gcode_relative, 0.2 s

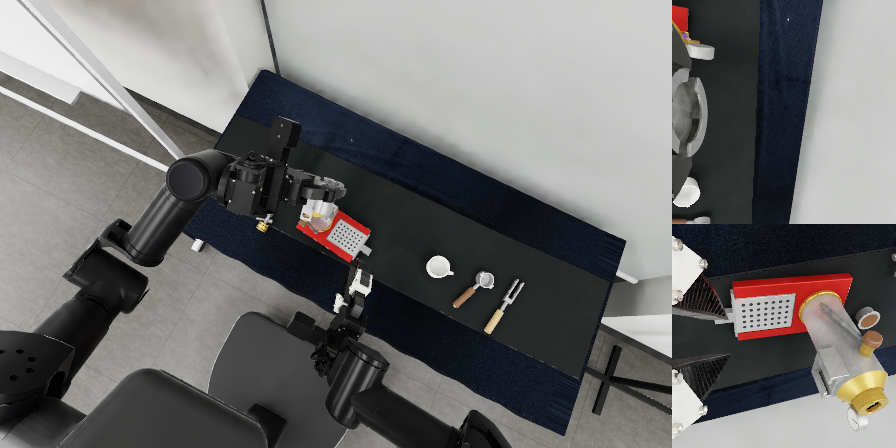R 428 -61 126, 75 21 -62, 66 -21 72, 36. L 540 70 328, 52 -39 -76, -11 -91 40, 68. Camera 273 -83 1174, 22 12 -97, 45 -89 -1

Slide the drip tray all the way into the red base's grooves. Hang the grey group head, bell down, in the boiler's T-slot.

T1 G91 G1 X-1.1 Y0.7 Z5.2 A-0.6 B-2.9 C-0.1 S36.0
T2 G91 G1 X2.3 Y-11.7 Z10.4 A-1.6 B-1.8 C-0.7 S27.2
